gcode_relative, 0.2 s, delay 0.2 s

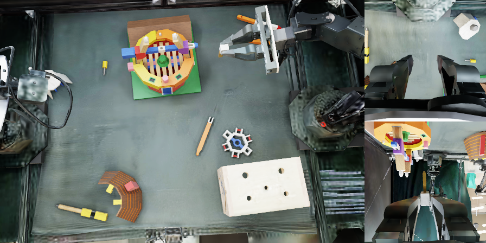R 124 -146 273, -6 96 -29, -100 -7 -2, 13. L 4 326 273, 1 0 -100, 100 1 1, 37. Camera -191 -26 901, 23 -2 -97, -5 -100 0

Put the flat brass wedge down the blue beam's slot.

T1 G91 G1 X0.4 Y-0.4 Z0.1 A0.0 B0.0 C0.0 S0.0
T2 G91 G1 X0.0 Y0.0 Z0.0 A0.0 B0.0 C0.0 S37.9
